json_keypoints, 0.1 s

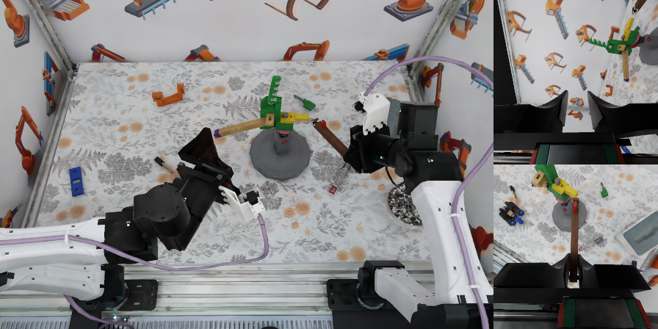R 265 -245 226, 64 42 -64, 49 -87 -7, 16. L 201 58 369, 89 -46 1, -7 -17 -98, 41. Camera -177 -3 948, 50 -1 -87, 0 -100 1
{"right": {"points": [187.8, -295.3, 302.5, 256.3, -229.8, 226.9, 273.9, -260.7, 224.4]}, "left": {"points": [94.6, 112.3, 367.9, 199.2, 52.4, 339.1, 203.7, 62.8, 399.4]}}

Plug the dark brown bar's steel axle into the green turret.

{"right": {"points": [192.8, -281.1, 332.7, 263.1, -208.3, 267.5, 276.1, -223.4, 267.7]}, "left": {"points": [63.7, 119.5, 350.4, 176.3, 74.7, 324.0, 176.3, 81.7, 386.0]}}
